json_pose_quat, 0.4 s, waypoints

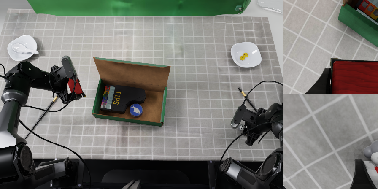R 158 -388 28, 0 0 -100, 88 -48 -1, 30. L 289 268 124, 19 -37 -91, -90 -44 -1, 76. Camera 2 2 856, 34 2 -94, 2 -100 -2
{"right": {"position": [0.158, -0.388, 0.028], "rotation": [0.003, -0.861, -0.508, 0.001], "gripper": 0.030}, "left": {"position": [0.289, 0.268, 0.124], "rotation": [0.107, 0.829, -0.518, 0.182], "gripper": 0.076}}

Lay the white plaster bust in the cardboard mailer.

{"right": {"position": [0.227, -0.245, 0.086], "rotation": [0.028, -0.819, -0.574, 0.003], "gripper": 0.019}, "left": {"rotation": [0.108, 0.829, -0.517, 0.181], "gripper": 0.064}}
